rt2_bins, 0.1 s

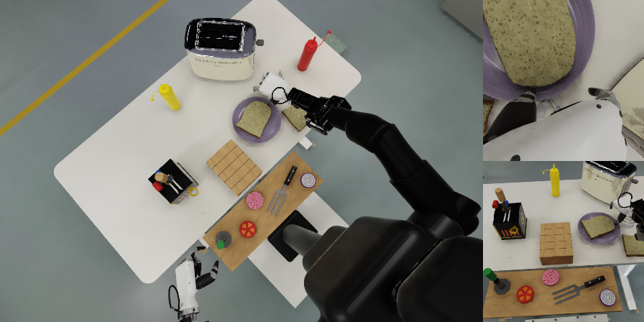R 591 -255 46, 31 21 -93, 94 10 33, 70, tips -21 100 188, -18 185 201, -34 117 152, -55 123 145, -76 129 139. L 309 283 135, -2 -86 -50, 100 -3 0, 51, tips 19 121 171, 22 205 183, 30 145 130, 52 150 125, 74 154 119. Camera 347 99 953, 13 -12 -98, -71 -71 0

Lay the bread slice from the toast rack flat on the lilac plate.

0 128 126 137 128 128 128 48 128 128 128 128 128 128 128 128 128 128 128 128 128 128 128 128 128 128 128 128 128 127 128 128 128 128 128 128 128 128 128 128 128 128 128 128 128
